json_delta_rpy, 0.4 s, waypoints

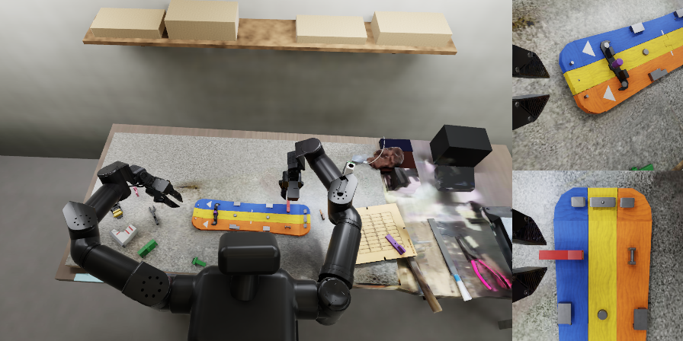R 507 -158 77, -7 0 -100, 2 100 0, 26. L 439 337 105, -4 -44 -90, -90 41 -16, 20. Camera -151 -37 1344, 53 2 -85, 5 -100 0

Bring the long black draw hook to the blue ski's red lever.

{"right": {"grip": 0.26}, "left": {"position": {"x": -26.4, "y": 93.1, "z": 16.0}, "rotation": {"roll": -9.9, "pitch": 9.5, "yaw": 29.2}, "grip": 0.20}}
